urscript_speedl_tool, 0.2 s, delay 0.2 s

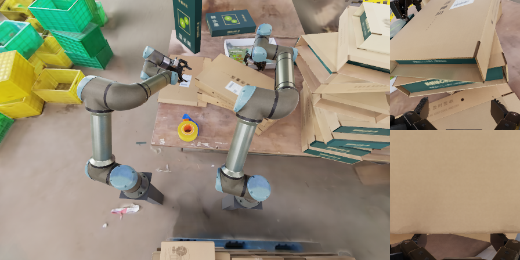R 406 877 946, 9 99 11, -79 0 61, 88. L -37 887 895, 79 62 2, -28 39 -88, 87. Camera 1363, 0 88 47, 100 0 0

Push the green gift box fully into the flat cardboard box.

speedl(in_tool([0.022, 0.001, -0.010, 0.00, 0.00, 0.00]), a=5) # right
rq_move(1) # right
speedl(in_tool([0.006, 0.036, -0.024, 0.09, -0.08, 0.11]), a=5) # left
rq_move(1) # left
